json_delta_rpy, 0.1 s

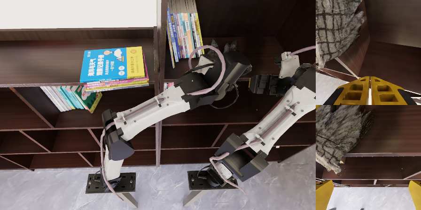R 249 -379 67, 77 2 -64, 0 -100 -3, 93. L 274 -239 125, 79 -55 -29, 27 -12 96, 0. Camera -166 19 549, 56 -1 -83, -3 -100 0

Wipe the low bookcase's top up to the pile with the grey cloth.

{"right": {"rotation": {"roll": -0.1, "pitch": 0.1, "yaw": 0.4}, "grip": 1.00}, "left": {"position": {"x": 0.0, "y": 1.6, "z": 1.4}, "rotation": {"roll": -0.2, "pitch": -0.1, "yaw": 0.1}}}
